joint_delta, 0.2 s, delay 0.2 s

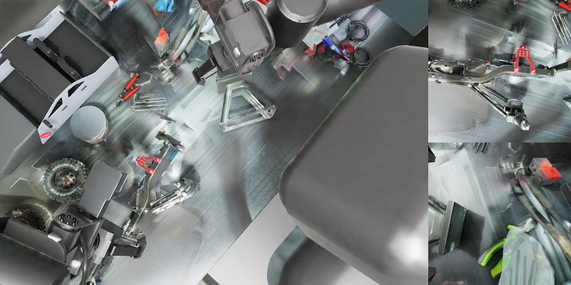R joints -35 -50 62 -125 -133 4 -88, 323 -136 124, 11 0 -99, -36 -93 -4, 107. L joints 48 117 22 -137 71 44 -9, 265 236 152, -1 -22 -98, -96 -27 7, 107. Camera 138 107 898, 13 -14 -98, -74 -67 0

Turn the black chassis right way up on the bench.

R451482551511453457518500 L532548523521501490476500
